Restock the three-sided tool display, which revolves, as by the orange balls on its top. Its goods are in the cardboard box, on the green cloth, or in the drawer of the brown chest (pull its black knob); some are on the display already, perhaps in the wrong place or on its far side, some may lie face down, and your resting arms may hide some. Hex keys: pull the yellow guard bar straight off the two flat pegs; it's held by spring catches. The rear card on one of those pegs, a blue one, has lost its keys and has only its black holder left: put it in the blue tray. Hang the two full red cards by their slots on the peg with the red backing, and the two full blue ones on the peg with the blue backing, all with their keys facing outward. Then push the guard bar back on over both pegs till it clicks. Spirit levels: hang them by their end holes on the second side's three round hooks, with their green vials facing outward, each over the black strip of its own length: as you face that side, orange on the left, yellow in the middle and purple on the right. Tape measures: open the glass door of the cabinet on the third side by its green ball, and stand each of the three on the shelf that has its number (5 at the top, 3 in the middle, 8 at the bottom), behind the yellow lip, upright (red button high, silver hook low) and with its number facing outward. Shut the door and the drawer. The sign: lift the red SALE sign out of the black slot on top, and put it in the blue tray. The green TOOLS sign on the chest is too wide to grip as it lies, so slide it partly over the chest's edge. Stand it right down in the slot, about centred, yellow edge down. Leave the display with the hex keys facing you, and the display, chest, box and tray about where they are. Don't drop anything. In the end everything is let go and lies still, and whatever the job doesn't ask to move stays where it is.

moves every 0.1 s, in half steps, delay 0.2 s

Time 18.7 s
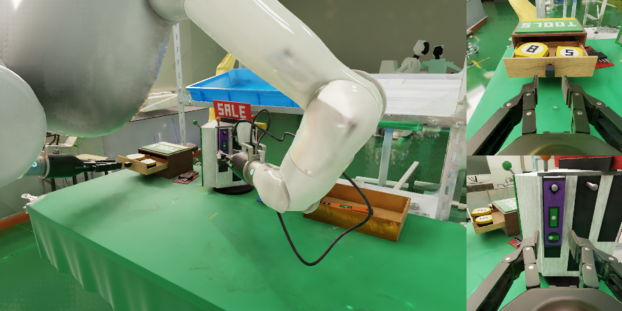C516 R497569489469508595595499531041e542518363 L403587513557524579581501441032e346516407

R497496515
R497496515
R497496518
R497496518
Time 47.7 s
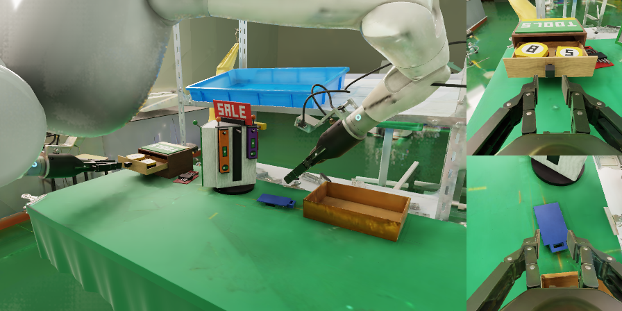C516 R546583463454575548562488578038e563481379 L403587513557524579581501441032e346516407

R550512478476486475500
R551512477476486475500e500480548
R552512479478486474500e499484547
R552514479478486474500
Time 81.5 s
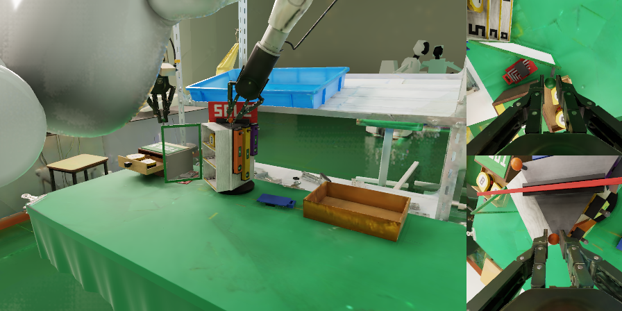C516 R501546494458585530588547492016e555447414 L445550512511598486416502446016e388443508

L506496510505508497500e501476490
L506496515505510497500
L506498515505512497500
L506498515505512497500
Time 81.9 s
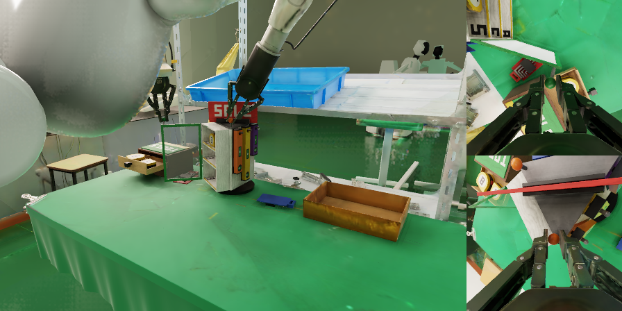C516 R501546494458586530588547492016e555447414 L445550516512599490411506456016e387442507

L506498515505512497500
L504498511505508497500e499486494
L506498506e500484493
L505496501
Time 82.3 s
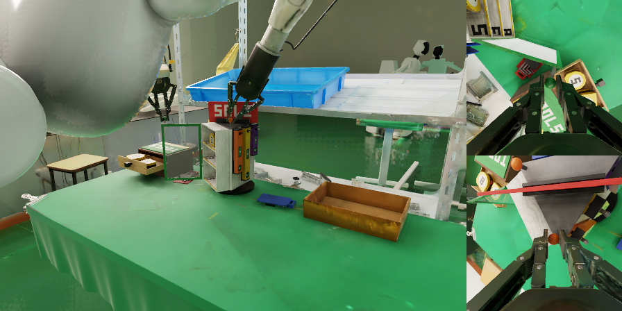C516 R501546494458585530588547492016e555447414 L445550519513599492407509464016e387441507

L505496501
L505496501
L505496501
L505496501
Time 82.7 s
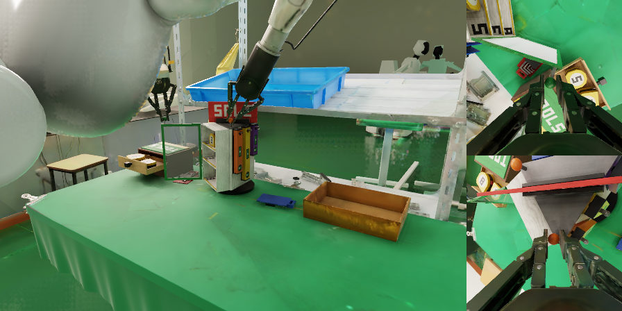C516 R501547494458586530588546492016e555447414 L445550519513599493407509464016e387440506

L504496500
L504498500
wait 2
L503496501499500498516
L503494501499500498516
L497476499498500501512
L488462500
L486448496497500499524
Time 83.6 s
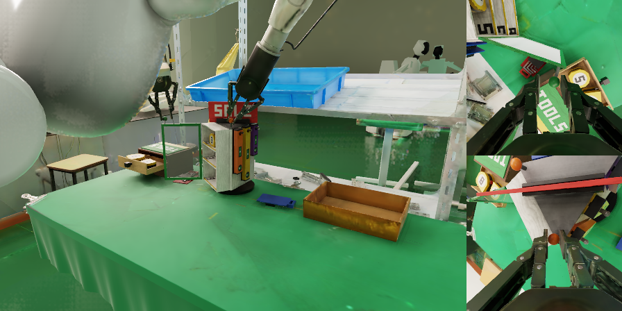C516 R501547494458586530588546492016e555447414 L446548520514599493407510463030e387438505

L482444492495498496523e487470482
L479468475485494486515e452494486
L475494461476490479500
L475504454472488477500
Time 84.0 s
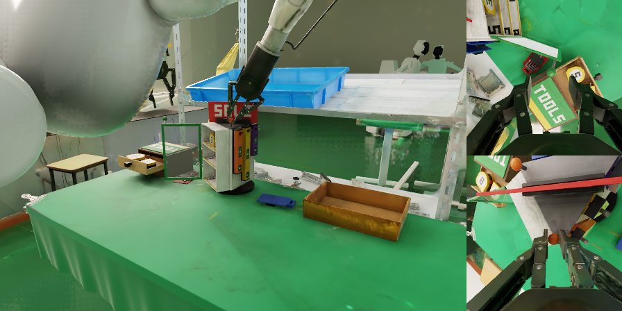C516 R501547494458586530588546492016e555447414 L445537518519597489408514462054e382437503

L488504451473488474500
L498502453475488473500
L505502453475488473500
L513502455475488473500
